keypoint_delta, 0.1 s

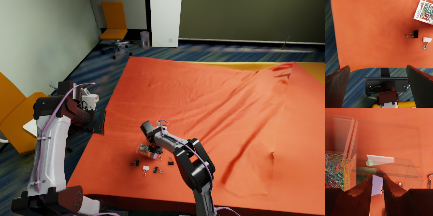R -29 803 420, 7 93 37, 97 2 -24, 16. L -296 524 367, 3 89 46, 100 -1 -5, 87. Camera 823, 0 72 70, 100 -1 0

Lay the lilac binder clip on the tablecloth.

R497493504514500496484500503 L500500500500500500500500500
